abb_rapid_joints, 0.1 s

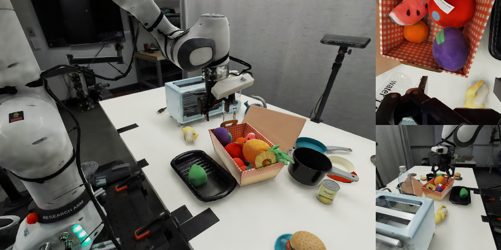R joints 5 -1 -3 -138 11 147 -90, 530 34 175, 17 11 -98, -98 12 -16, 88. Camera 97 -456 503, 45 74 -49, 84 -54 -4
MoveAbsJ [4.8,-1.5,-2.5,-138.3,11.2,147.3,-90.0], vmax, fine, tool0;
g_MoveTo 87.7;

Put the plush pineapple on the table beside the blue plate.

MoveAbsJ [2.6,-1.9,-4.9,-138.4,8.8,147.7,-94.8], vmax, fine, tool0;
g_MoveTo 88.1;
